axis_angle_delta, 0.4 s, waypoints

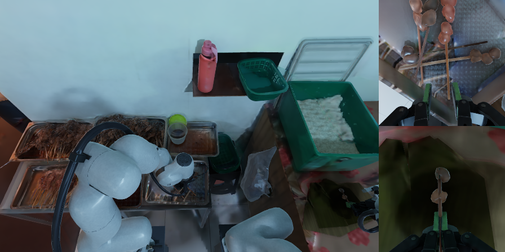R 127 -779 248, 44 17 -88, 28 -96 -4, 5. L 292 12 111, 1 1 -100, 67 -74 0, 34. Camera -89 -6 1277, 56 -1 -83, -2 -100 0

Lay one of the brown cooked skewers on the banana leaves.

right position: -1.0 -2.5 -0.9; rotation: -0.78 0.56 -0.26 4.0; gripper: 0.0
left position: 0.1 -1.9 -2.2; rotation: -0.54 0.37 0.75 1.2; gripper: 3.4
